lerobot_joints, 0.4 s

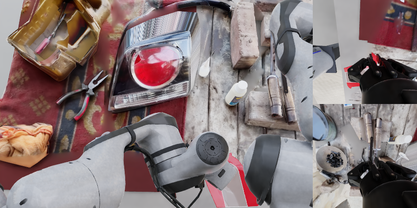R joints -5 30 -15 -91 6 117 -22, 639 -515 187, -5 -2 -100, 1 100 -2, 20. L joints -40 19 -20 -119 12 138 18, 303 -202 123, 4 0 -100, 100 5 4, 23. Camera 155 -89 1148, 32 0 -95, 1 -100 0
{"right_j1.pos": -5.2, "right_j2.pos": 29.7, "right_j3.pos": -15.1, "right_j4.pos": -91.1, "right_j5.pos": 6.5, "right_j6.pos": 117.4, "right_j7.pos": -22.4, "right_grip.pos": 23, "left_j1.pos": -39.9, "left_j2.pos": 19.1, "left_j3.pos": -20.0, "left_j4.pos": -119.4, "left_j5.pos": 12.1, "left_j6.pos": 138.3, "left_j7.pos": 17.8, "left_grip.pos": 26}

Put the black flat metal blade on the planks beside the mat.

{"right_j1.pos": -5.4, "right_j2.pos": 32.4, "right_j3.pos": -14.5, "right_j4.pos": -92.9, "right_j5.pos": 7.9, "right_j6.pos": 121.7, "right_j7.pos": -22.5, "right_grip.pos": 24, "left_j1.pos": -39.4, "left_j2.pos": 19.1, "left_j3.pos": -20.5, "left_j4.pos": -119.4, "left_j5.pos": 12.4, "left_j6.pos": 138.3, "left_j7.pos": 17.5, "left_grip.pos": 0}
